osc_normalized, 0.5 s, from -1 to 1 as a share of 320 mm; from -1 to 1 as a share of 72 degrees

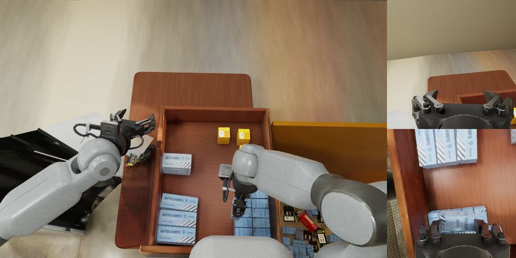R 299 -108 167, -17 1 -99, 98 -13 -17, 60. L 530 210 391, 81 -14 -57, -15 -99 2, 89. Camera 44 30 1249, 45 1 -89, 3 -100 0

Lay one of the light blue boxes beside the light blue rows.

[-0.019, 0.026, -0.069, 0.000, -0.007, 0.031, -0.23, 0.000, 0.000, 0.000, 0.000, 0.000, 0.000, -1.00]
